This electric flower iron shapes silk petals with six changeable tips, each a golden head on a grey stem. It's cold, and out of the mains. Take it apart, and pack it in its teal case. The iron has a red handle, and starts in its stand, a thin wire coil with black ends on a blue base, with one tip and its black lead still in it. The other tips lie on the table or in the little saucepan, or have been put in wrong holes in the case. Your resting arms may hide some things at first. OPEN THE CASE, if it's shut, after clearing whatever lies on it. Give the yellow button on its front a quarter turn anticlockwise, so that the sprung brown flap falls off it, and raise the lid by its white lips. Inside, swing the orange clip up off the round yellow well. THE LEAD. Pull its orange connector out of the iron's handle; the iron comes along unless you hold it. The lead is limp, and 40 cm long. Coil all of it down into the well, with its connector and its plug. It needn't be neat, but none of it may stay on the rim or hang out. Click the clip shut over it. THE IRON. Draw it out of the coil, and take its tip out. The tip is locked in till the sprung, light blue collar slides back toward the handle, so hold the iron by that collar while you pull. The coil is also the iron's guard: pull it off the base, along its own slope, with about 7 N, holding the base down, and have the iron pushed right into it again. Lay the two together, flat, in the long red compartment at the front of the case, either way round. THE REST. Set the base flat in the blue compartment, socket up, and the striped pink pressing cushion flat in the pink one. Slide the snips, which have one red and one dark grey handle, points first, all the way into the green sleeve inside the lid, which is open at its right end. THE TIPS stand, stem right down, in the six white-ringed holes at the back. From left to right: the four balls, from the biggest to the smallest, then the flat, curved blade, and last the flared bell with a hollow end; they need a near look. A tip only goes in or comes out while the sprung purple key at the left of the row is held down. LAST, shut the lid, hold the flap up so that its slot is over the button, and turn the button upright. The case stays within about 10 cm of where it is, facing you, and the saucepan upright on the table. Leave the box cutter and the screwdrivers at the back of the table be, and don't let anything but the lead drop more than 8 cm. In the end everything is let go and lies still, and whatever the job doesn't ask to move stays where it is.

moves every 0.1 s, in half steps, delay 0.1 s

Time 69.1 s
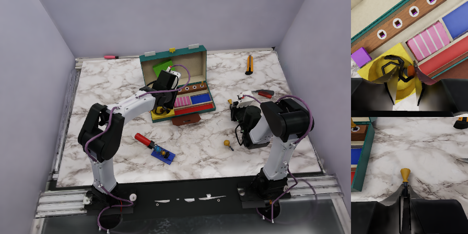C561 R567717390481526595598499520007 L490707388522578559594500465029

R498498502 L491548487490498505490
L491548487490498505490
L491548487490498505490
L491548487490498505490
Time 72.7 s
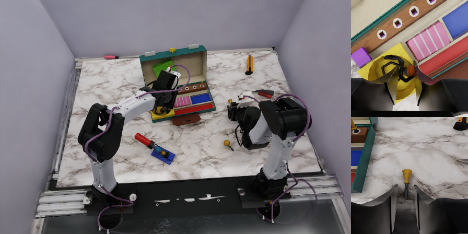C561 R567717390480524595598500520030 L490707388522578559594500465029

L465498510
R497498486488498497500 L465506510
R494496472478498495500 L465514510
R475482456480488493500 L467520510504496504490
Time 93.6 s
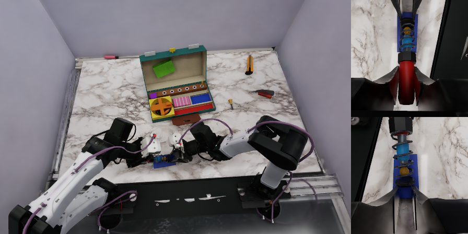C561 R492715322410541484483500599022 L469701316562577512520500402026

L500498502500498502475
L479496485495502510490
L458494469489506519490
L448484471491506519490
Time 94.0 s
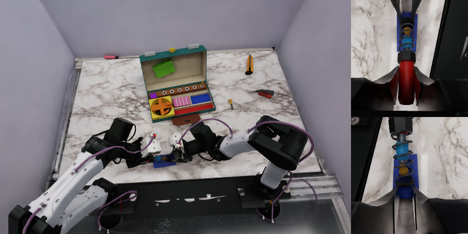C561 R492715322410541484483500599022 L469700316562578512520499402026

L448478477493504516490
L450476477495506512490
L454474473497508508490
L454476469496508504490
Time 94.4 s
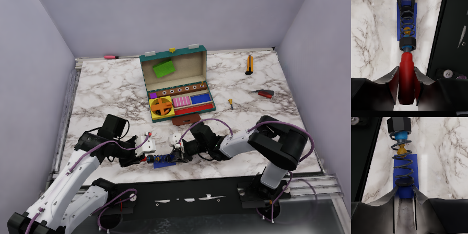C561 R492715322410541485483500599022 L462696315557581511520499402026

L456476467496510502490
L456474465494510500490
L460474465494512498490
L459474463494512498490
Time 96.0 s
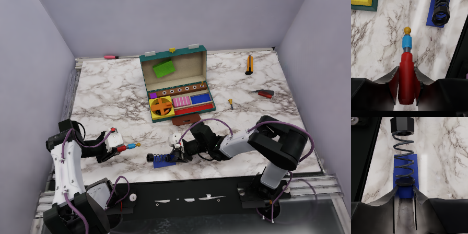C561 R492715322410541485483500599022 L443696325568564536537513408026

L517554553521476451490
L519552541517480453490
L520548531515482457490
L521540509506488466490
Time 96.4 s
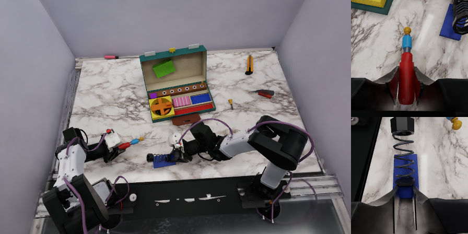C561 R492715322410541485483500599022 L444706331573548549550510414026

L523534490498492472490
L525528480493498478490
L526524474491498481490
L524524474491500483490
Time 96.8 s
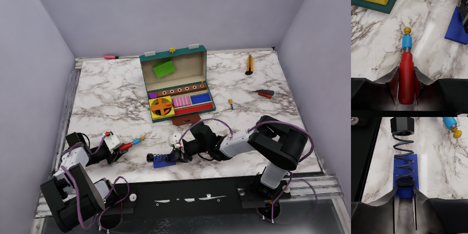C561 R492715322410541485483500599022 L445711332575542552554508416026

L523522478493500484490
L521518481493500484490
L521518481495500486490
L521518481495500486490
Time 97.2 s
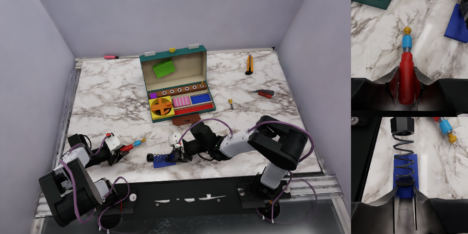C561 R492715322410541485483500599022 L445714332575542551554505416026

L521518481495500486490
L521520481495500486490
L521520481495500486490
L521514481495500486490
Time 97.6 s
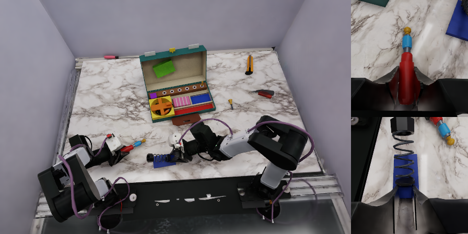C561 R492715322410541485483500599022 L445717332575542551554505416026

L521510481495500486490
L521508479493500488490
L521508477493500486490
L520508475491500487490
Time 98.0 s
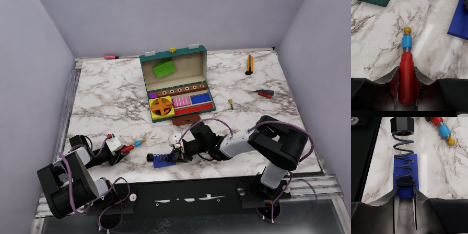C561 R492715322410541485483500599022 L445717333575541552554506416026

L522508474491500487490
L519506477493500490490
L513504483495500492490
L505504490
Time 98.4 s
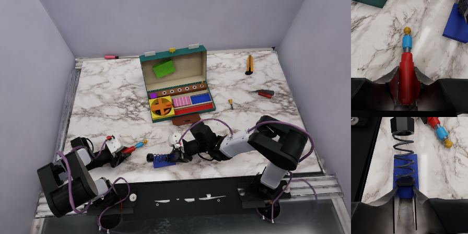C561 R492715322410541485483500599022 L447718331577538552555503416026

L504504494
L504504494
L502504496
L500504496
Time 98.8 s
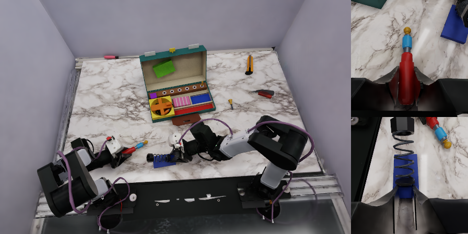C561 R492715322410541485483500599022 L447718330577537552555502416026

L500502496
L500502496
hold
L496504500
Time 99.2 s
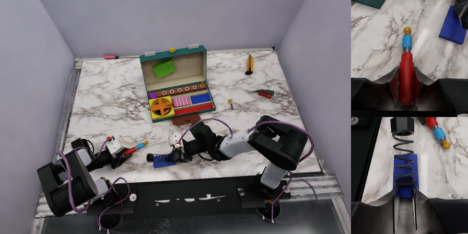C561 R492715322410541485483500599022 L448717330578536551555500416026

L496504502
L496502502
L496502502
L496502502
R500500500500500500519 L496502502498500504521
R500500500500500500519 L496502502498500504521
R500500500500500500518 L496502502498500504519
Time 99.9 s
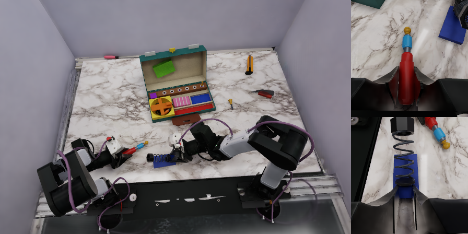C561 R492715322410541485484499599030 L448718329578537551555500416035

R502504498
R504506496 L496500502
R504506496 L496500504
R504506496 L496500502
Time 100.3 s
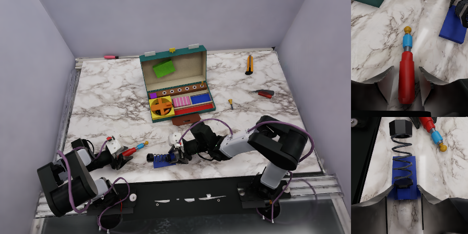C561 R491714323409540486484498599040 L448718329578537551555500416046

R512488499490504495500 L499490508489492511500
R518468501484510493500 L499480514475488522500
R513446511480522503500 L508478532472480532500
R499426522481532515500 L517480547472474532500
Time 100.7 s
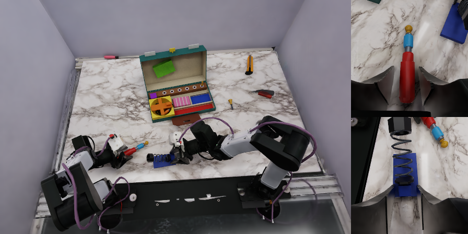C561 R493713323410541487487503599040 L448717330573547549556500417046

R497434522477540518500 L524488559474472530500
R501450522471542516500 L526490568480472527500
R504452524467546518512 L532486566491484521500
R500444528467548520512 L542484557501496512500
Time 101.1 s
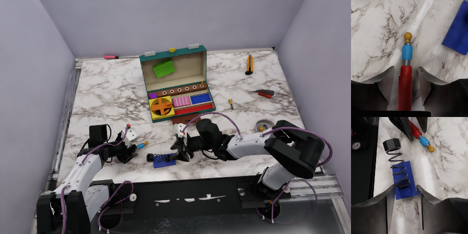C561 R493705325406535498503514599041 L454717333561566543559498419046

R498442528469550522509 L535496540506502504500
R498440530471548522500 L528508526508508497500
R500446528471548520500 L518504523510506495500
R500450524469546518500 L515498519510506493500
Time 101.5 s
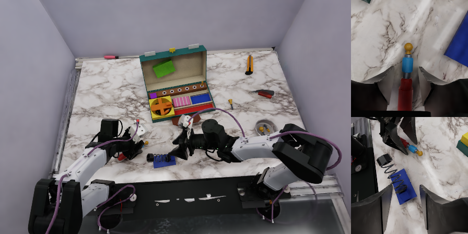C561 R494699329406529515524529593051 L458718336557571541560498420046

R499454520469546518500 L513494513510506493500
R501456520471546516500 L513494509508506493500
R503460522469548516500 L513496509508506495500
R506464526467550514500 L514496507508506493500
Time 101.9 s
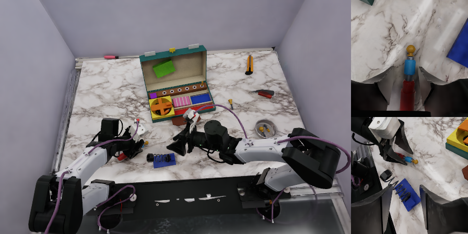C561 R494692332408525531539544581051 L458718338557570542560499420046

R506464528467550514500 L512496505508506495500
R504460530469550516500 L512498501504506496500
R500452532471550518500 L510498499502506496500
R496444534475548520500 L508498499502504496500
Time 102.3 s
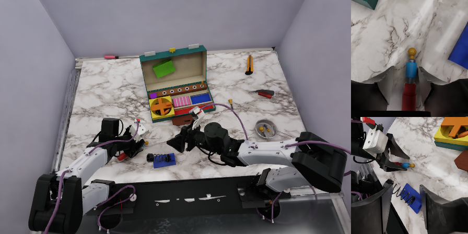C561 R495689335416527547553558562051 L459718339559569543559500419046

R496444536475548520500 L504498498
R496446538475548520500
R499452540475548520500
R499456542475546520500
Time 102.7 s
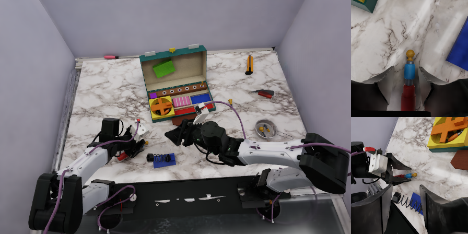C561 R494683340425527560559569542051 L460718339560568542558500418046

R499464544475546520500
R497472544475544520500
R496484532481534513500
R496494526483530509500
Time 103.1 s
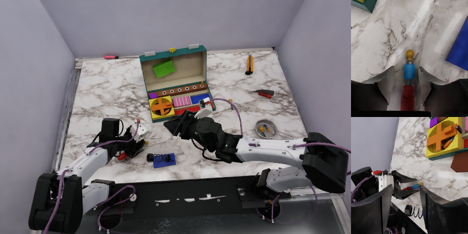C561 R494678346436528571558579522051 L460718338560567542558499418046

R495496522486524507500
R493492522486524507500
R493492518490518507500
R491490513496512504500
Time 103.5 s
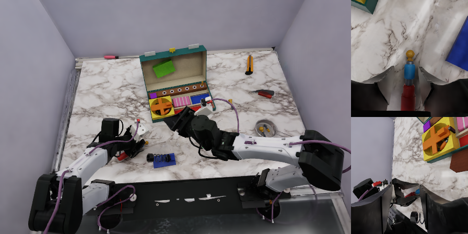C561 R494678349443531576556582509051 L460718339561567543558500418046

R489488509500508502500
R485484509502504502500
R484480507
R486482505
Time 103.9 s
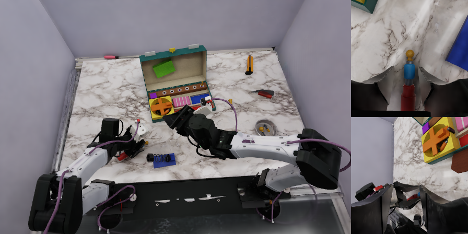C561 R493678351445531577555583506051 L460718338561567543558500418046

R490486503
R492490503
R492492503
R492492503
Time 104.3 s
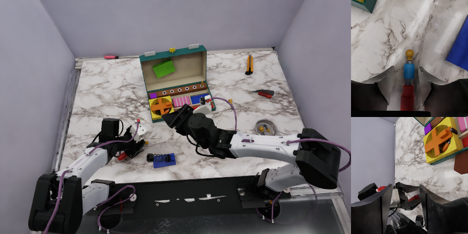C561 R492677351444531577554584506051 L460718338560567542558500418046

R494492500
R494494500
R498496498
hold
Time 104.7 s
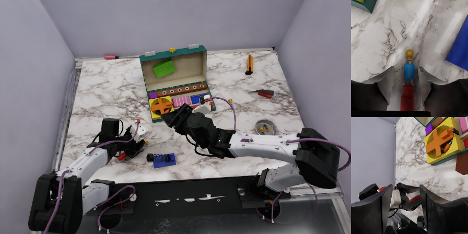C561 R492676351445530578554584506051 L460718338560567542558500418046

hold
hold
hold
hold
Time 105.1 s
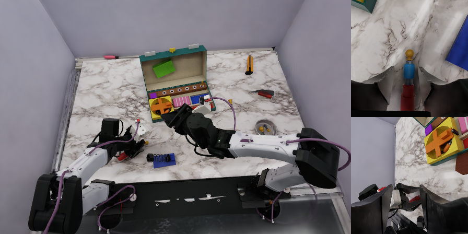C561 R492676351445530578555583506051 L460718338560567542558500418046

L500500500500500500460
L500500500500500500460
L500500500500500500468
L500500502500500500482
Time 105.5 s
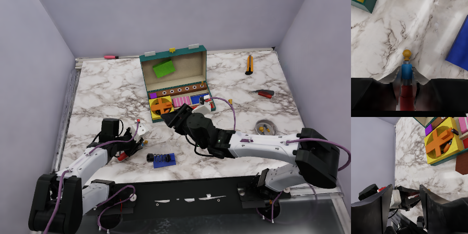C561 R492676351445530578555583506051 L460718338560567542558500418019

L500500502500500500482
L500500500500500500482
L505476488490500499490
L508454473482500495490
L516418497497498488490
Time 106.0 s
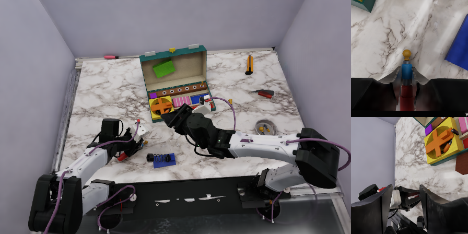C561 R492676351445530578555583506051 L459718337560568541558498418019

L524390533519498483490
L545380551530498470490
L564382554531500460490
L580382559533500452490
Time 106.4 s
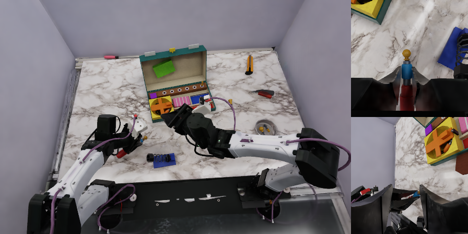C561 R492676351445530578555583506051 L462707339563562546559499419019

L586376567537500448490
L585366575543496445490
L579362575543494445490
L562394556533496456490
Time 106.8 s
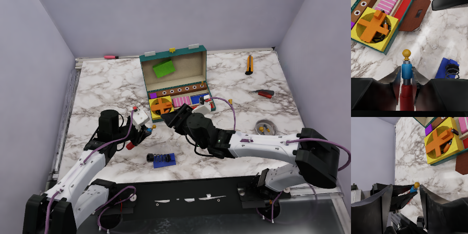C561 R492676351445530578555583506051 L472694347573541554560499420019

L545426539522498469490
L532452526515498479490
L521466519511498485490
L513474515509498489490
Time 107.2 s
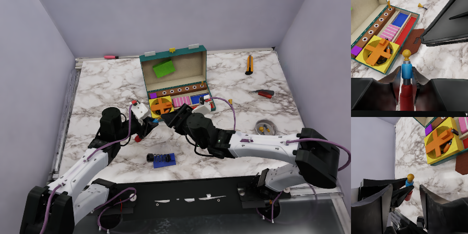C561 R492676351445530578555583506051 L479685351578526557559498419019

L507478514508498493490
L505480514508498493490
L505482512506498496490
L505482512506498496490
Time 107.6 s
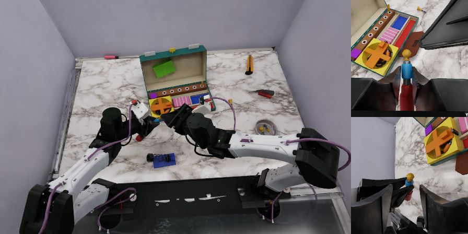C561 R492676351445530578555583506051 L480685351579524557559497419019

L505484510506498496490
L503484510506498498490
L503488508
L500492504
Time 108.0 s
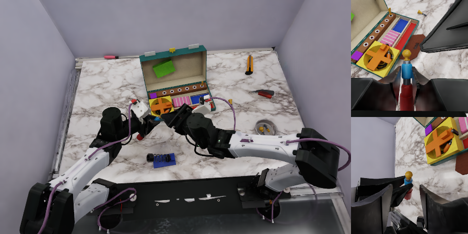C561 R492676351445530578555583506051 L480683352579522558559498420019

L500494504
L500496502
L500496502
L500496502
L500496502
L500496502
L500496502
L500496502
L500496502
hold
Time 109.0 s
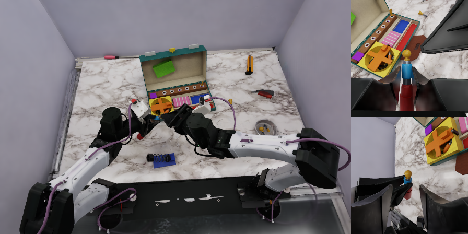C561 R492676351445530578555583506051 L480683353578522558560498420019

hold
hold
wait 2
R484496505495496512500
R470490508490490527500
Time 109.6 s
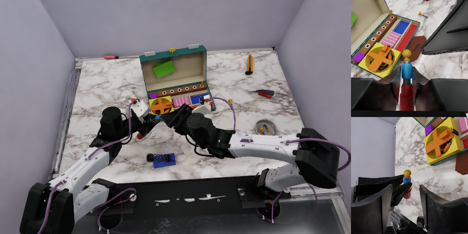C561 R492676351445530578555583506051 L480682353578521558560499420019

R467496518486490529500
R472504530486494527500
R486510537489500517500
R492508533493502510500
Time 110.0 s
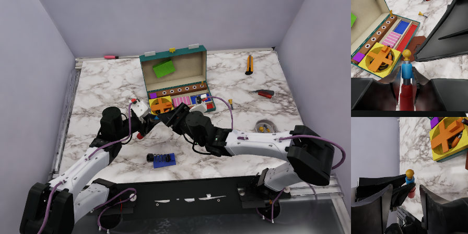C561 R488678352439530574548588504051 L480682353578521558560499420019

R496506526496504506500
R496504526496504506500
R499502522498506504500
R498504524498504504500
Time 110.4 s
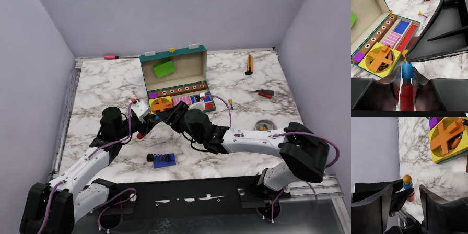C561 R487679355439531573547588503051 L480682353578521558560499420019

R496502524498504506500
R492502529498504506500
R494504526498504506500
R495500522498504504500
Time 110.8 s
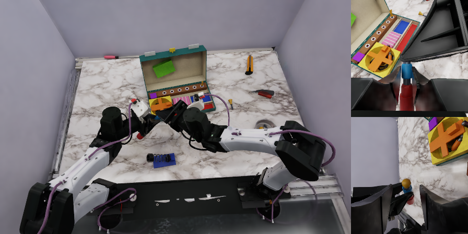C561 R486680356439531573548588502051 L480683353578522558560498420019

R499498518498504506500
R501496516498504506500
R503500514
R503500514
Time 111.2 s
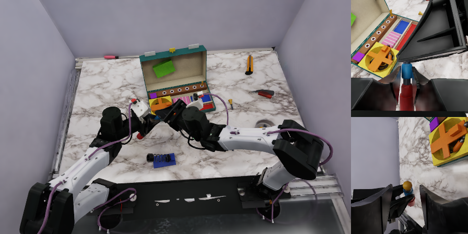C561 R485680357439530573547588502051 L480683353578522558560498420019

R503500514
R503500512
R501498508
R500498504
R498498500
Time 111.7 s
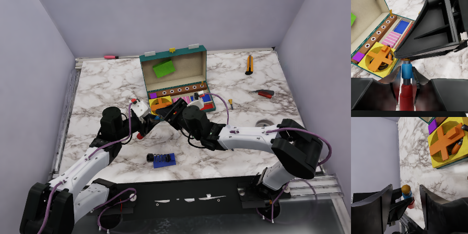C561 R485680359440530574546589501051 L480683353578522558560498420019

hold
hold
R500500500500500498460
R500500500500500498460
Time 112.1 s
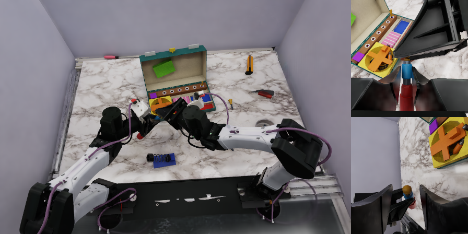C561 R485680359440530574545589500046 L480683353578522558560498420019

R500500500500500498460
R500500498502498500483
R500500498502498500484
R500500498502498500484
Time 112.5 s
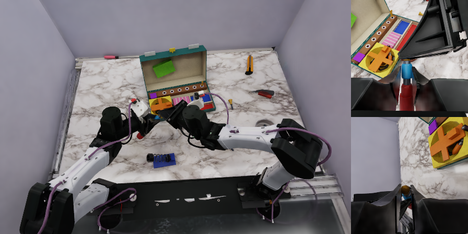C561 R485680359440530574545589500017 L480682353578521558560499420019

R506496504
R512492507
R521488513
R527484518
R535482522
R542478525504504498490
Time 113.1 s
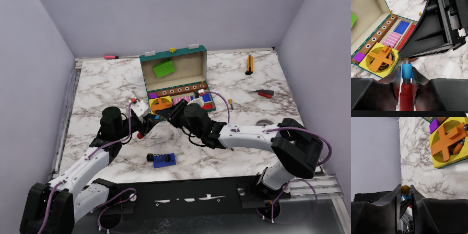C561 R486680360438530572544590500017 L480682353578521559560499420019

R544478525504506496490 L502502496
R544480523504506496490 L502502496
R544484525504508496490 L500506496
R546482531504510496490 L498508498
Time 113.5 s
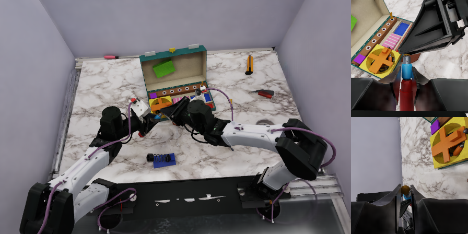C561 R487678361436531570544590501017 L480681353579520558559499420019

R548482533506512496490 L498508498
R542484527504510496490 L500506498
R533490518504508496490
R520494505502504496490
